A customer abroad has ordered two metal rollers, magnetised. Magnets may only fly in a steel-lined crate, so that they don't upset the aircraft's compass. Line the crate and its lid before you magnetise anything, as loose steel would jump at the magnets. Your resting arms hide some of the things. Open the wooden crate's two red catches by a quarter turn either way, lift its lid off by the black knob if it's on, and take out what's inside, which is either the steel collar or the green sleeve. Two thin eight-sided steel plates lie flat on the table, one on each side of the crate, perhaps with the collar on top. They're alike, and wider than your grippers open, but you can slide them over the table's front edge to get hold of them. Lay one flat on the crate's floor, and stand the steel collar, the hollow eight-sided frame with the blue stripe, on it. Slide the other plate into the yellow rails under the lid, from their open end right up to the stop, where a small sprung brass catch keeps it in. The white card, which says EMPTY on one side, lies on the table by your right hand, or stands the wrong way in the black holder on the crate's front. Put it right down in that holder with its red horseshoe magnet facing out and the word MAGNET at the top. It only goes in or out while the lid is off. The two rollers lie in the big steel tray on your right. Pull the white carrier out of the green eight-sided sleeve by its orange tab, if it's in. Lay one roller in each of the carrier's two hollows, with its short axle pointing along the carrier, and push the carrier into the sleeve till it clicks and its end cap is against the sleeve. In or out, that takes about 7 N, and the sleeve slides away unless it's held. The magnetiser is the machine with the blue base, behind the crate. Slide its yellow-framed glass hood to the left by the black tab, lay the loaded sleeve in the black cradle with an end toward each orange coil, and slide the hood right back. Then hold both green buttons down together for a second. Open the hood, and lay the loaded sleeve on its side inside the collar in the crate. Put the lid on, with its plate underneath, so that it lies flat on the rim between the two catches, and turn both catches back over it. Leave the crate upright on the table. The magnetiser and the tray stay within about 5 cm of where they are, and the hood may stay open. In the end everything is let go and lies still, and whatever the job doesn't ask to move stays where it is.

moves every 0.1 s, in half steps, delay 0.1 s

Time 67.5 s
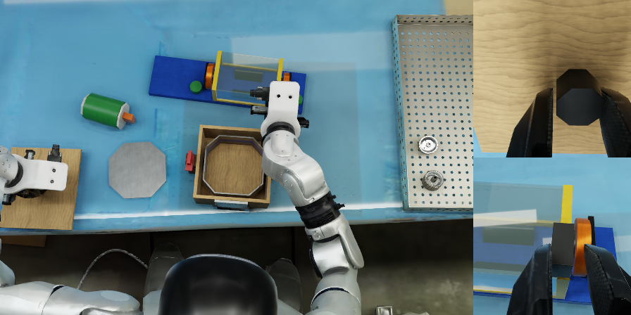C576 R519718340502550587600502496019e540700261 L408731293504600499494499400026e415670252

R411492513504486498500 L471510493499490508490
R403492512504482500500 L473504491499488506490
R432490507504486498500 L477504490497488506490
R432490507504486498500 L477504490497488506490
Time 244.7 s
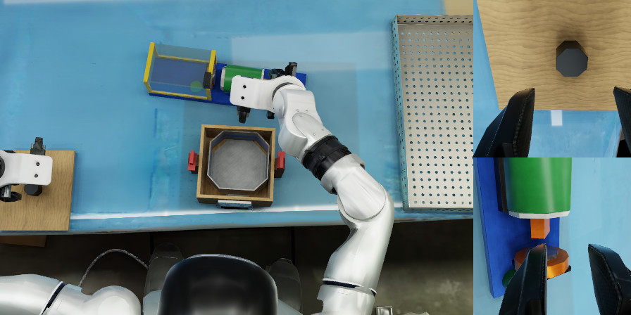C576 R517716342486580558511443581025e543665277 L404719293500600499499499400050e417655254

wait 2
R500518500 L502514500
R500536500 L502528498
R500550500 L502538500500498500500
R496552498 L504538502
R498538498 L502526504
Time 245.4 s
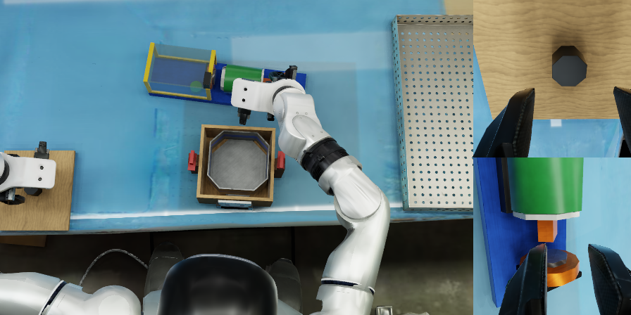C576 R517722343486580559512442581025e542669277 L405724292500600498498498400050e417656255

R498528502 L502522502502498500494
R496524504 L502524502502498500494
R494526505 L504526500
R498520502 L504518500
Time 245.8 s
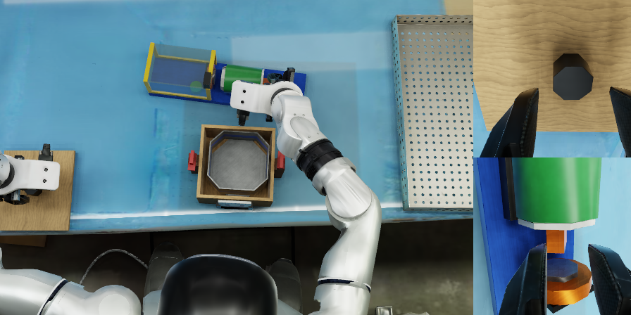C576 R517725344486579560512442580025e540671277 L405728292499600499499499400045e418658257

R498518500 L502514502
R498520500 L500514502
R496522500 L502518500
R498522502 L502518500500498500500
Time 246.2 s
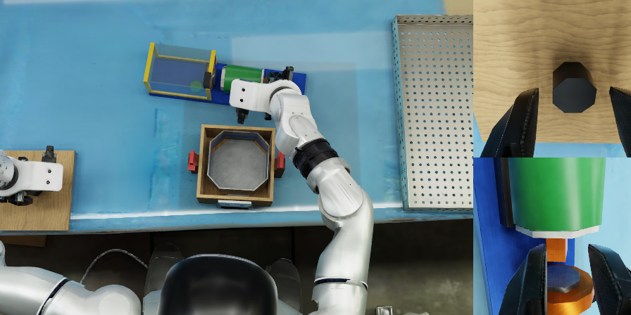C576 R516726345485579560512442580025e538673277 L405730292499600499500499400044e418659257

R500520500 L502516500
R500516498 L500510500
R502514496 L500506500
R497512494
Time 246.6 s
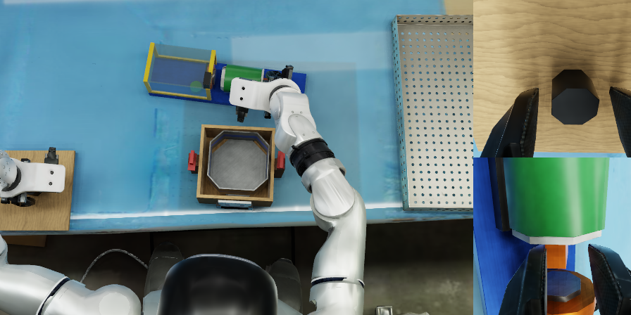C576 R516728346485579560513442580025e536674277 L405732292499600499500499400044e418660258

R497512492
R499512492
R499512492
R497508494
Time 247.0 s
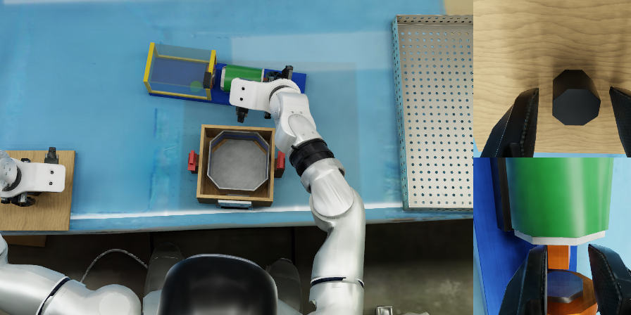C576 R517728346486579559512442581025e535674277 L405733292499600499500499400044e418660258

R498506496
R498504498
hold
hold
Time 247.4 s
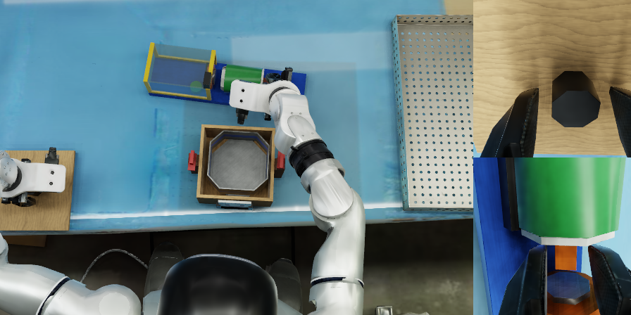C576 R516729345486580559512442581025e535675277 L405733292499600499500499400044e418660258

hold
R502500500500500500474 L500500500500500500460
R502500500500500500474 L500500500500500500460
R500502498500500500487 L500500500500500500471
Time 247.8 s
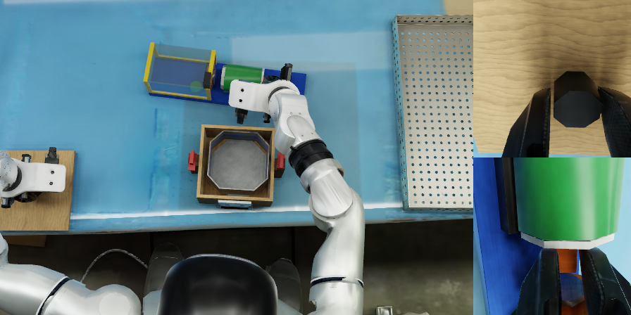C576 R516729346486579559511442580013e535675277 L405733293499600499500499400028e418660258

R500502498500500500489 L500500498498500500475
R502502498500500500489 L500500498498500500475
R502502498498500500489 L500500498498500500475
hold
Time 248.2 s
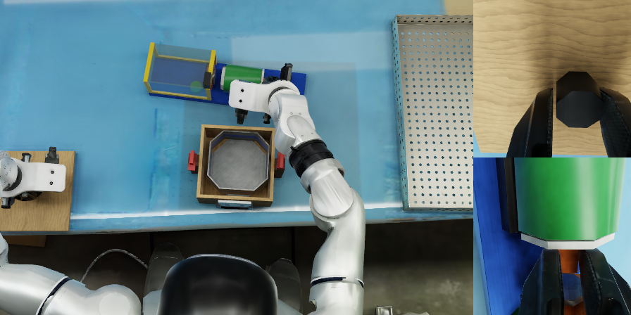C576 R516729346486579559511442580012e536674277 L405733293499600500500500400026e418660258

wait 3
R500474500 L500476498
R500448500 L500454498
R496428500 L498438504
R489414507506498501490 L497432510506500499490
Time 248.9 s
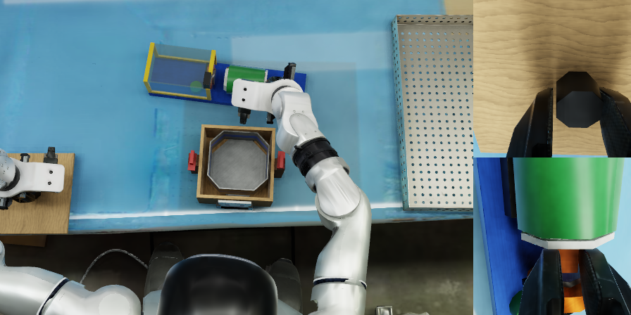C576 R518724344487582556511445583012e538670277 L406727291500600496501496400026e418658257

R488406503504494502490 L499454510
R490402497500492500490 L499476510506500499490
R486404483494484497490 L501490510506500501490
R483408474489476493490 L499490512508500501490
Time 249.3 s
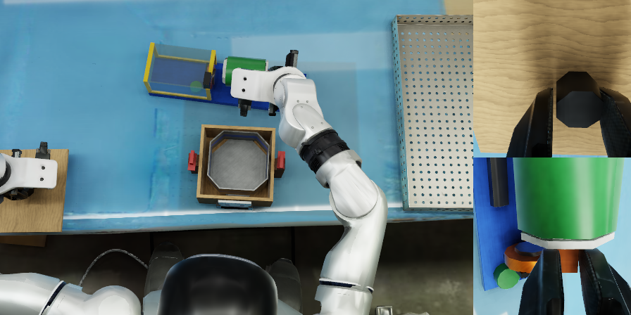C576 R517712343486583554507447584012e541663277 L405723291501600496501496400026e417655255

R485428475491478493490 L499490512508500501490
R485444471489474493490 L497490514508500499490
R486450465485470490490 L497494510506500499490
R488456461485468488490 L499496506
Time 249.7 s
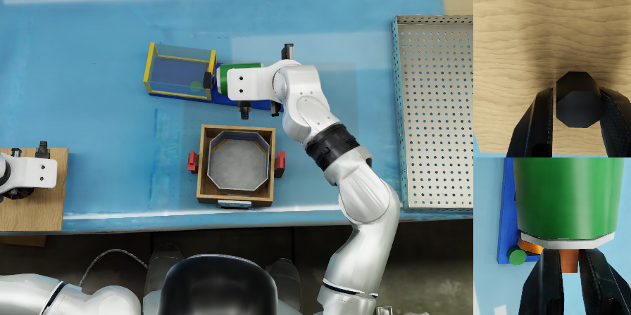C576 R515702337483589542493457590012e542655276 L405722292500600497501497400026e417655254

R486466461485466488490 L500498504
R490474461483468488490
R488476461483466488490
R488474463485466490490
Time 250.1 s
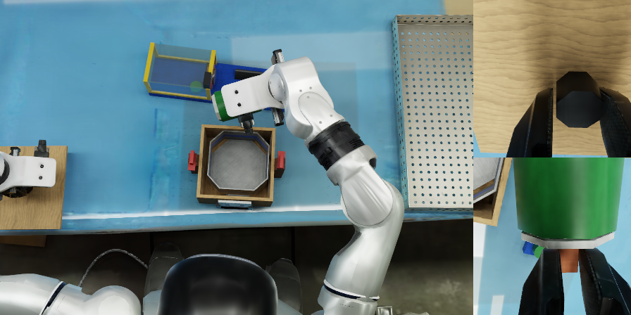C576 R514699327485596522469474592012e542651276 L405722292500600498501498400026e417655254

R486476461483466490490
R484484461483466490490
R486492465485468490490
R489506469487472491490
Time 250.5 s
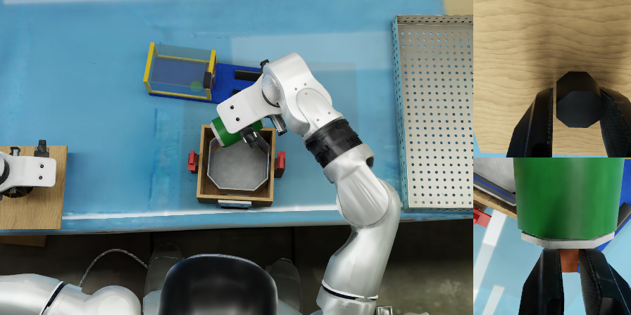C576 R512698319489599505450490586012e540650276 L405722292500600498501498400026e417655254

R489514475491478493490
R490516483494482497490
R491516487494486497490
R489512491496488498490
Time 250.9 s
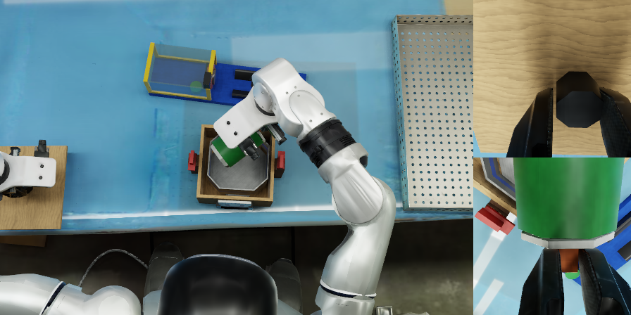C576 R512702315493600498441498580012e539651276 L405722292500600498501498400026e417655254

R492508497500492500490
R494506497500494500490
R492506497500494500490e492490499
R492506497500492500490e490490499
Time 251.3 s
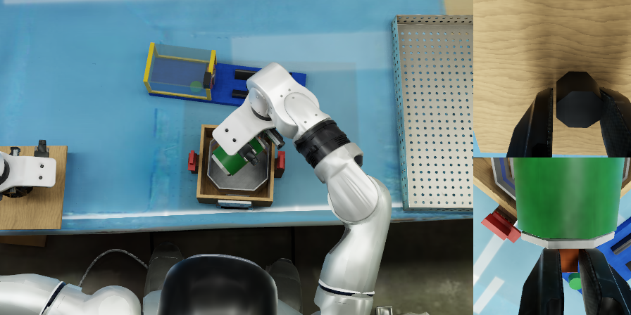C576 R512705313497600494437502578012e538653277 L405722292500600498501498400026e417655254

R491506495498492502490
R492500499
R490494503
R490494505
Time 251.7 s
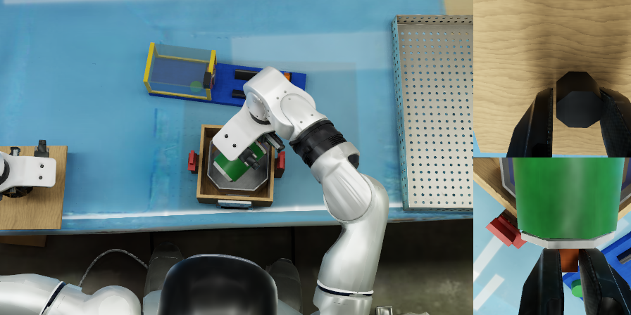C576 R512707311499600492434505575012e537652277 L405722292500600498501498400026e417655254

R490492505
R490492505
R490492505503500506490
R492492505
R492494505
